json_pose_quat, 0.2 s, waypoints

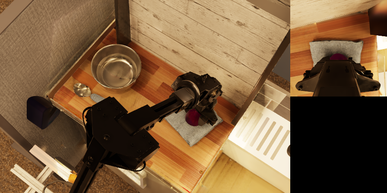R 355 -71 28, 1 0 -100, -21 -98 0, 34. Camera 32 -159 856, 32 23 -92, 58 -81 0
{"arm": {"position": [0.355, -0.071, 0.028], "rotation": [0.001, -0.995, 0.104, -0.007], "gripper": 0.034}}

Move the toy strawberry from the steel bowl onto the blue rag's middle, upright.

{"arm": {"gripper": 0.048}}
